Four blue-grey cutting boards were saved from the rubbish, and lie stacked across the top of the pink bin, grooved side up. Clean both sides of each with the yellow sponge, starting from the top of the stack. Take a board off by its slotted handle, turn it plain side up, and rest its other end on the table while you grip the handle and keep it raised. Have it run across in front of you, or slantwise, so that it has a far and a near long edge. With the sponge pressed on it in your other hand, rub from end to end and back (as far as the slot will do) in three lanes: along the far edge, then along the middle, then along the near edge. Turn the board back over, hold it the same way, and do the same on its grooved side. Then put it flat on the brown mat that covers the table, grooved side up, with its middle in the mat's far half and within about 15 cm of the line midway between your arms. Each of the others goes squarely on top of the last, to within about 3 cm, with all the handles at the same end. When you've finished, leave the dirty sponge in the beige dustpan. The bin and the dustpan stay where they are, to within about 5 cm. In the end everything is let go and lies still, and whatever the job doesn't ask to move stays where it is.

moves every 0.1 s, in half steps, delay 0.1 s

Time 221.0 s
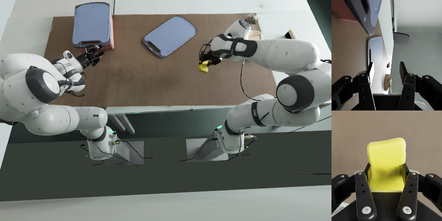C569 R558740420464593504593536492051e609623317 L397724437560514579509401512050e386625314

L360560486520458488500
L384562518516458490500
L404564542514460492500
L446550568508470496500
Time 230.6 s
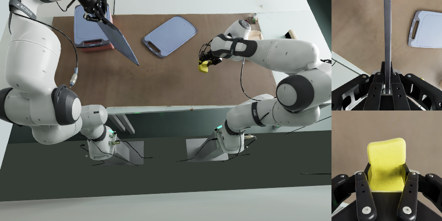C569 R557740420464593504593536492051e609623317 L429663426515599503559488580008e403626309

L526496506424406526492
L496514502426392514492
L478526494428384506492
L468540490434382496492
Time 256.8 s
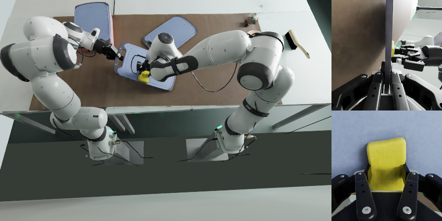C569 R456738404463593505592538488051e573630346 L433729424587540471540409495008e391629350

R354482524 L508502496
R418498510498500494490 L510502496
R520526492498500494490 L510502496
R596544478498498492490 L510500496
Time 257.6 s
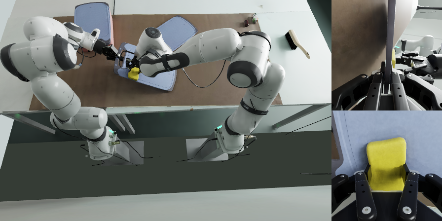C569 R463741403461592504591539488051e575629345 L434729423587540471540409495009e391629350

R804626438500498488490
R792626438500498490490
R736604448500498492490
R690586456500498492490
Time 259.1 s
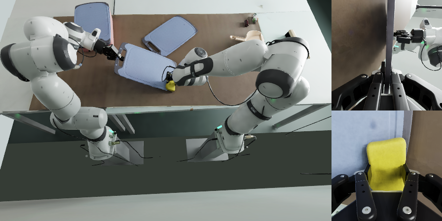C569 R507759397462592505591538487051e590623335 L434729423587539470540408495008e391629350

R508526494 L500504502500500502511
R508526494 L500504502500500502511
R508526494
R508526494
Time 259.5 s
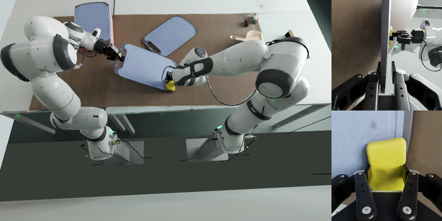C569 R506759397462592505591538487051e590623335 L434729423587540470540409495019e391629350

R508526494
R508526494
R508526494
R508526494
R508526494
R508526494
R508526494 L500500498500500504500
R508526494 L504500498502500508500
R508526494 L512502496502500508500
R508526494 L520502494502500508500
R508526494 L522500492
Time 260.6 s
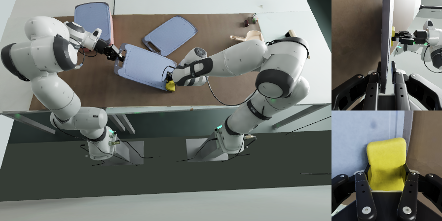C569 R506759397462592505591538487051e590623335 L436731424585543470544410494019e392629350

R508526494 L522498490500498500500
R508526494 L512492490500498496500
R508526494 L504488492498496492500
R508526494 L500486496500496490480
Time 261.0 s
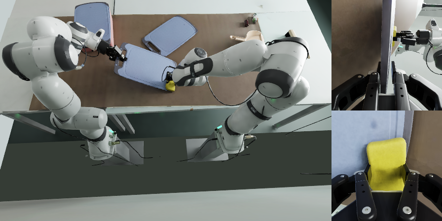C569 R506759397462592505591538488051e590623335 L437732423584544469544410494019e392629350

R508526494 L498486498500496490480
R508526494 L498484498500496490482
R508526494 L496492500500496494490
R508526494 L496492500500496494490
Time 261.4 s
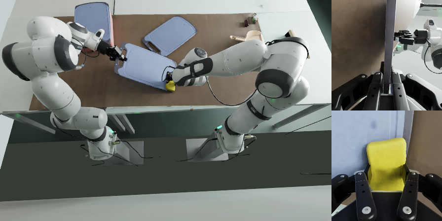C569 R506759397462592505591538488051e590623335 L438731423585542469543410495010e392629350

R508526494 L496492500500496494490
R508526494 L496494502500496494490
R508526494 L494496502
R510526492 L494498504
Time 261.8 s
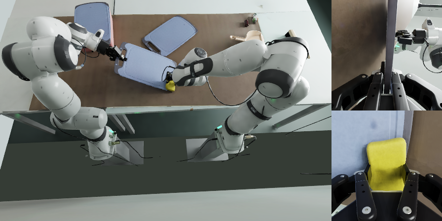C569 R506759398462592505592538488051e590623335 L438730422586540469540409495009e392629350

R510526492 L496496504
R510526492 L496496506
R510526492 L496496506
R510526492 L498496506
R510526492 L498496506
R510526492 L498496506
R510526492 L498496506
R510526492 L498498504
R510526492 L498498504
R510526492 L500498504
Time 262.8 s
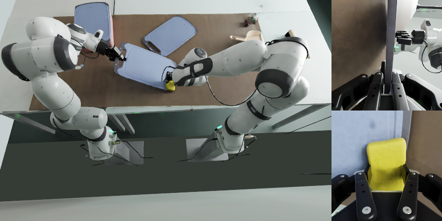C569 R506759398462592506591538488051e589623335 L437730423587539470540408496008e392629350

R510526490
R510526490
R510524490
R510524490
R510524490
R510524490
R522506492
R534488494 L502500500
R574450506 L502484498
R612412518 L502468496
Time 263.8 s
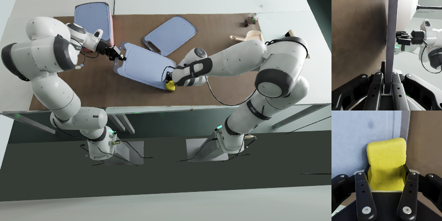C569 R509758399463593505592537489051e593623332 L437730423587540471540409495008e391629349

R658398540 L502438490500502500492
R686392554 L502410482498504500492
R698412558 L510396482496502496492
R696436560 L516394480496500494491
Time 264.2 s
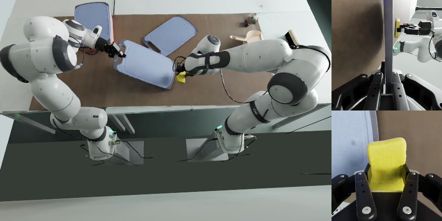C569 R529746410463593504592537487051e602622325 L437722425587540472540409494009e391628347

R670460552 L538434504492490490491
R646474544 L558472532490478486491
R604484528 L582506572494464480491
R572484516 L596528600498454478491
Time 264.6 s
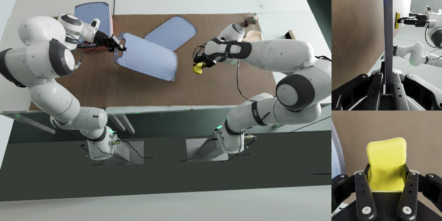C569 R553742419462592505591538487051e609623319 L442714431592535481536407498009e392627344

R540484504 L608536616500448478491
R524488496 L614536620502448478491
R516490492 L622534624504448480491
R516492490 L628534628506448482491
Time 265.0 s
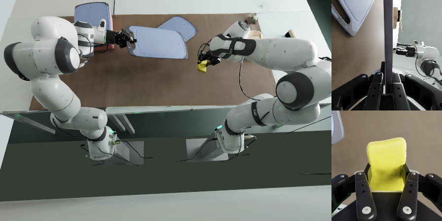C569 R556742421462592506591538487051e609623319 L458719452596525511524403507009e396629350

R516492490 L626536626508448484491
R516492490 L622534626508448486491
R514490492 L608540610508454490491
R510490494 L594544598508460492491
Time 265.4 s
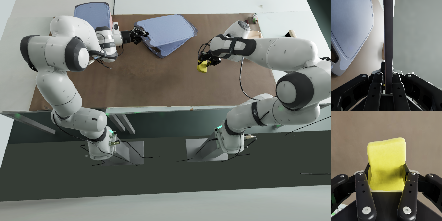C569 R557741421464593504592537488051e609623318 L476726473588517543514402511009e403634360

R504490494 L574552570508472494491
R500492494 L560560548508480494491
R498496494 L538572520504490498491
R498500496 L524580500
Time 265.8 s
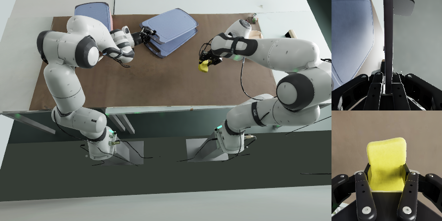C569 R558740421463593504592537489051e610623318 L483735481583515554510401511009e407639367

R500504496 L516572486500502504491
R500506496 L514558480500504504491
R500506496 L516526486502506502491
L514512488502506502492
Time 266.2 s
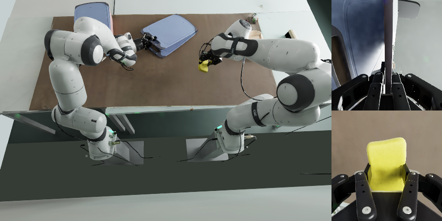C569 R558740420464593504592537489051e610623317 L483745480582517554512402514008e409643372

L514508488
L514508488
L514508488
L514508488
L514508488
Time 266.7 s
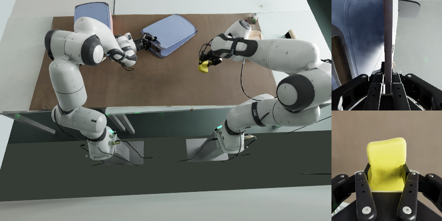C569 R558741420464593504592537489051e610623317 L483745480582517554512402513008e409643372

L514508488
L514506490
L510504492
L506502494
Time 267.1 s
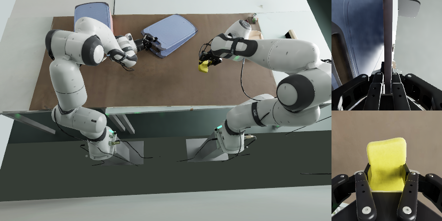C569 R558741420464593504592537488051e610623317 L484746478583517553513402512008e409643372

hold
hold
hold
hold
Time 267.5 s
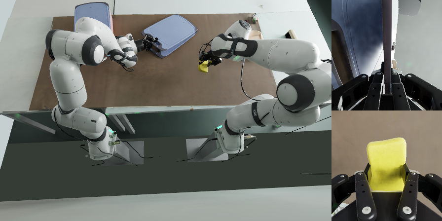C569 R558741420464593504592537488051e610623317 L485746478583517552513402512008e409643372

L504476500500500498537
L510452500498500496537
L506452502494494502536
L500460502488486508525
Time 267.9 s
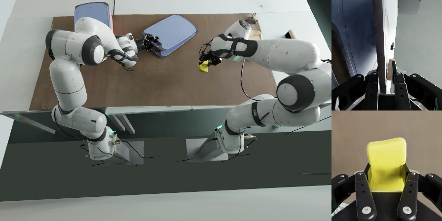C569 R558741420464593504592537488051e610623317 L486743479584517552513402512037e410642371

L486482504480476520513
L478498506476470526500
L474516504474470532500
L474532502472474536500
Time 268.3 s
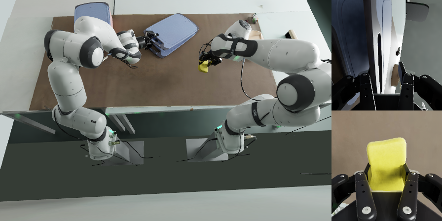C569 R558741420464593504592537488051e610623317 L485744480576532557524405521045e411640368

L472540498472478536500
L470544496472482538500
L462526482480488526500
L456510474488492516500
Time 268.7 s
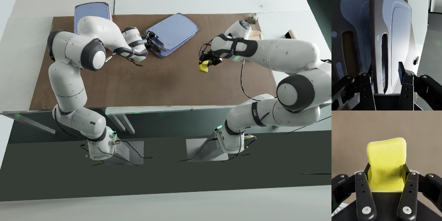C569 R558741420464593504592537488051e610623317 L482749478563553557540415535045e413640366

L448500464496494506500
L440494452
L430494440
L426496430502498500500
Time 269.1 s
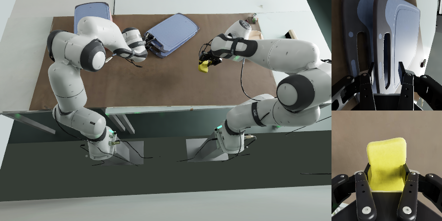C569 R558741420464593504592537488051e610623317 L477752474561555557542417536045e412638364

L436490438500496496505
L444488446498494496505
L432468434498492496500
L416448418498492496500
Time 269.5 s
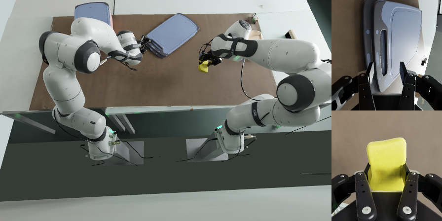C569 R558741420464593504592537488051e610623317 L470750469561555557541416536050e408633356

L394410398506496488500
L380378382512502482500
L366364376516502476500
L358366376516500474500
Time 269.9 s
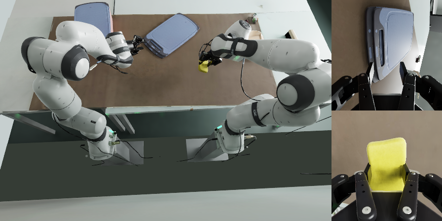C569 R558741420464593504592537488051e610623317 L458736460565548559537412531050e401628342

L348386378516496474500
L340406384516492476500
L328444400514484478500
L320472414512478480500
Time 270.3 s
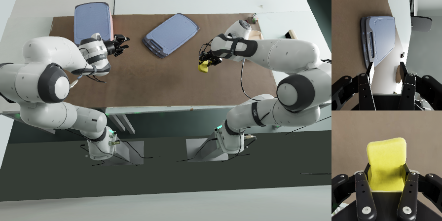C569 R557741420464593504592537488051e610623317 L434720448568535564527406522050e392624319

L318508434508474484500
L318530450506470488500
L324550470506466494500
L328564484504464496500
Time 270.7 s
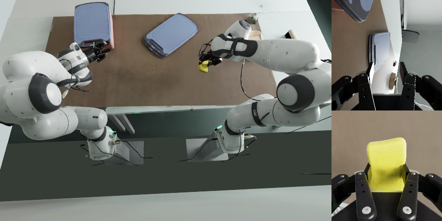C569 R557741420464593504592537488051e610623317 L403723441558527577516404521050e388625310

L338576502502462498500
L344588520500462498500
L368586548498460500500
L388582572498460500500
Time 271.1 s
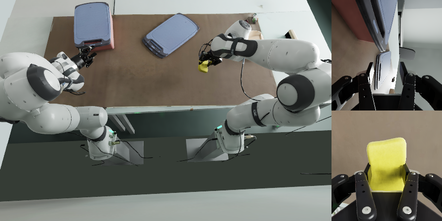C569 R557741420464593504592537488051e610623317 L382731444544525586511403522050e387625320

L430564588498468500500
L464548596498474500500
L492534586498482502500
L506522574500486502500
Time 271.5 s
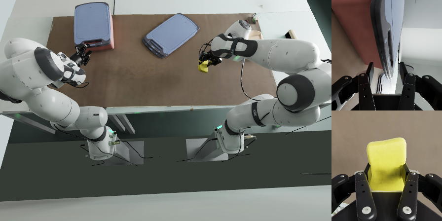C569 R557741420464593504592537488051e610623317 L377736456535524591508403522050e386625333

L504516550498488502500
L496514530498488502500
L490514514496488502500
L486516502496490502500
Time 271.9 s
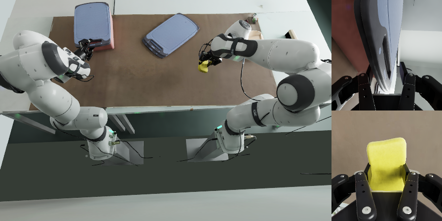C569 R557741420464593504592537488051e610623317 L379736463534522591507403521050e387626340

L486516498496490502500
L486518496496490502500
L488518496496492502500
L488518496496492502500
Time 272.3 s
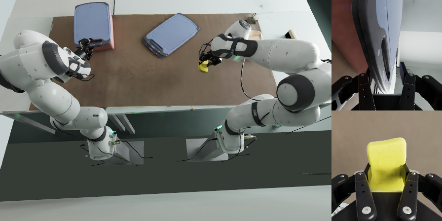C569 R557741420464593504592537488051e610623317 L379736463533522592507403521050e387626340

L492516496496494502500
L496512496
L500506496
hold
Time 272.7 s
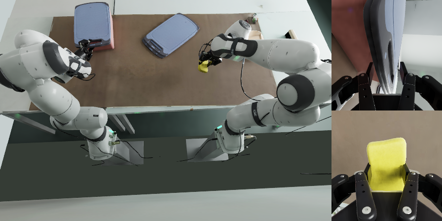C569 R557741420464593504592537488051e610623317 L378738463530524592507403523050e387626341

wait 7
L500496500
L500496500
L500496500
L500496500
L500496500
L500496500
L500496500
L500496500
L500510500
L500524500
L500534498
L500544496
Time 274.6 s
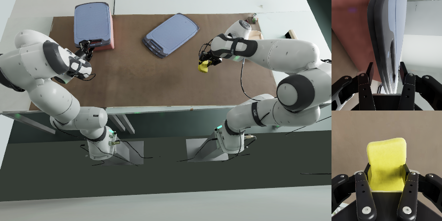C569 R557741420464593504592537488051e610623317 L378740462530524592507403523050e387627342

L500550494
L498554492
L490550486
L482552476
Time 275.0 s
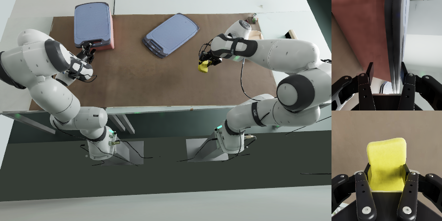C569 R557741420464593504592537488051e610623317 L379742461530523593507403522050e387627344

L472554460
L464556448494500502500
L464558446492500502500
L466558444490502502500
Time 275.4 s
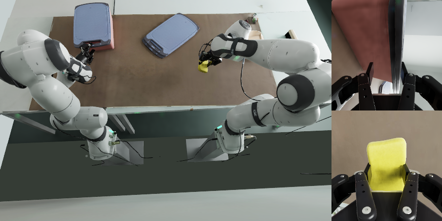C569 R557741420464593504592537488051e610623317 L376742459529519594506402518050e386628345

L470556442488502502500
L474556442488502502500
L476556442486502504500
L478556444486502504500
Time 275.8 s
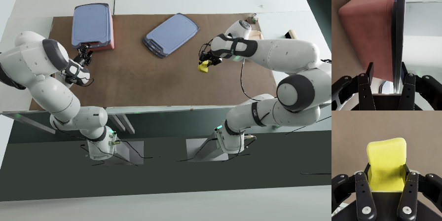C569 R557741420464593504592537488051e610623317 L374742457529518594506402517050e386627344

L480554444486502504500
L480552444486502502500
L482552446486504502500
L486552450486504502500
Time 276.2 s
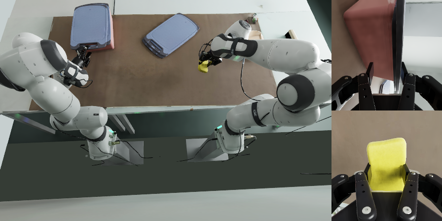C569 R557741420464593504592537488051e610623317 L372742454529519594506402518050e385627342

L490552456486502502500
L492552458486502502500
L492552460486502502500
L494552462486502502500
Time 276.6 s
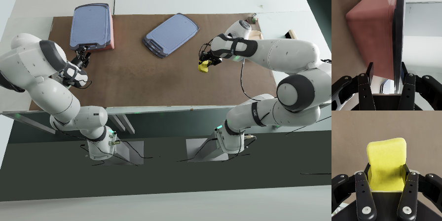C569 R557741420464593504592537488051e610623317 L371742453529519594506402518050e385627341

L494552462486504502500
L494552462486504502500
L494552462486504502500
L488556456482502504500
L482560448478500504500
L466560434474498506500
L456562422472496506500
L456562422474496504500
L456562422476494502500
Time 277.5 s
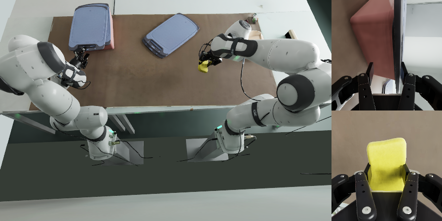C569 R557741420464593504592537488051e610623317 L367742449526523594509403521050e385626338

L462562428478496500500
L466560432480496500500
L470560436480498498500
L474560440480498498500
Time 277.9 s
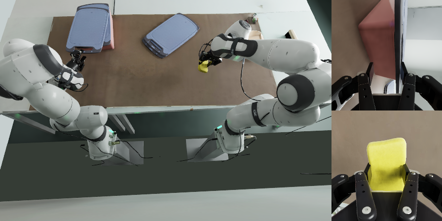C569 R557741420464593504592537488051e610623317 L364742446524523594508403522050e384625334

L478560444480498498500
L480560446480498498500
L480558446480498498500
L478556444480498498500
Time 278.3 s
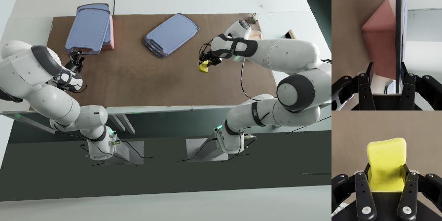C569 R557741420464593504592537488051e610623317 L362742444523523594508403522050e384625333

L480556446482500498500
L484556450482500498500
L488556456482500498500
L490556458482500498500
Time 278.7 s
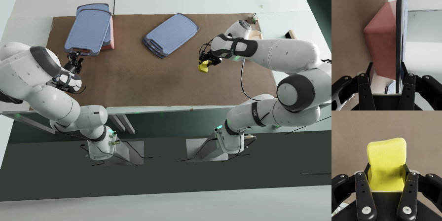C569 R557741420464593504592537488051e610623317 L360742442522524595508403523050e384625332

L492556460482500498500
L492556460482500498500
L492556460482500498500
L492556460482500498500
L492556460482500498500
L494522474492498498500
L494490490500498500500
L492486488506496498500
L488482488510494498500
L492488506518494496486
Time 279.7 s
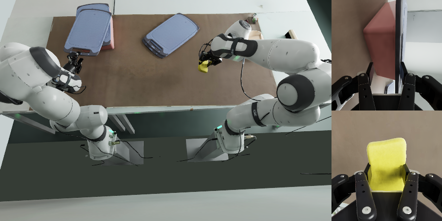C569 R557741420464593504592537488051e610623317 L360741442522523595508403522050e384625332

L498494524522496494486
L506500546526496494487
L508510562526498492500
L512514562522498494500
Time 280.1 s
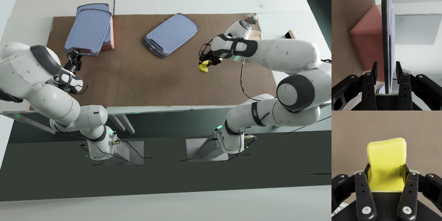C569 R557741420464593504592537488051e610623317 L362736446519507598504400507036e383626336

L510514558516500494500
L506510534508502496500
L502502512502504496500
hold
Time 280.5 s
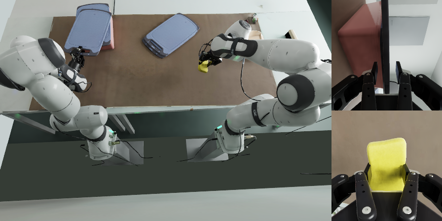C569 R557741420464593504592537488051e610623317 L364737451518501598502400500036e383628345

hold
hold
hold
hold
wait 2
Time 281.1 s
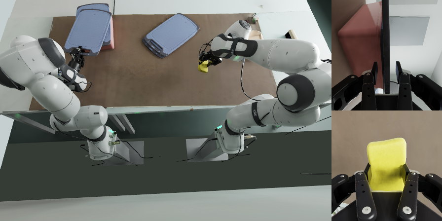C569 R557740420464593504592537488051e610623317 L363737451518501598501400500036e383628345

hold
hold
hold
hold
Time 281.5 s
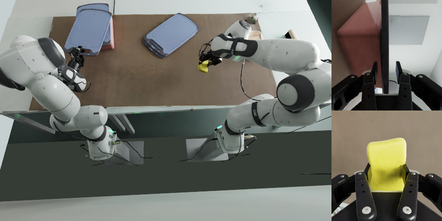C569 R557740420464593504592537488051e610623317 L363736451520500598500400500036e383628345

hold
hold
L498502500500498500464
L500502500500498500464
L500502500500500500466
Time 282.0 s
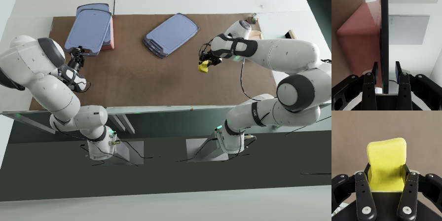C569 R557740420464593504592537488051e610623317 L363736451520500598500400500019e383628345

L500502500500500500481
L500502500500500500492
L500502500500500500492
L500502500500500500492
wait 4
L500484500
L500470500
L506438506500502500492
L512404512498506500492
